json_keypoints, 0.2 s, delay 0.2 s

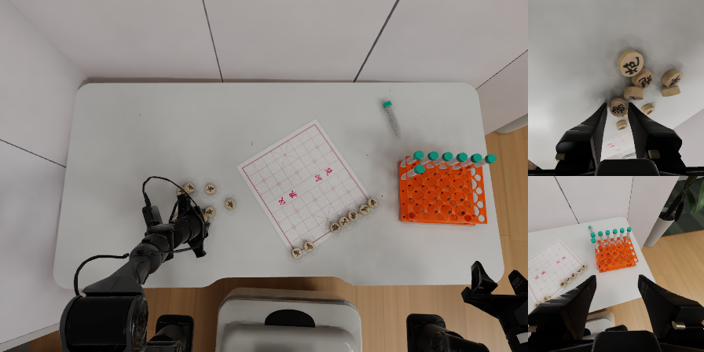R 164 -351 273, 72 -17 -67, -24 -97 -2, 67. L 296 256 19, 32 -22 -92, 92 28 26, 33. Camera 210 92 938, 22 0 -98, -1 -100 0
{"right": {"points": [77.3, -330.2, 353.2, 174.5, -308.3, 273.3, 153.1, -392.8, 271.7]}, "left": {"points": [257.3, 283.1, 129.9, 320.5, 263.7, 26.3, 271.6, 248.9, 12.7]}}

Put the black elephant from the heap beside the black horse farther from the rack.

{"right": {"points": [77.3, -330.1, 353.3, 174.6, -307.8, 273.5, 153.1, -392.9, 271.8]}, "left": {"points": [260.4, 280.6, 147.8, 308.1, 256.7, 39.8, 289.6, 251.2, 34.7]}}
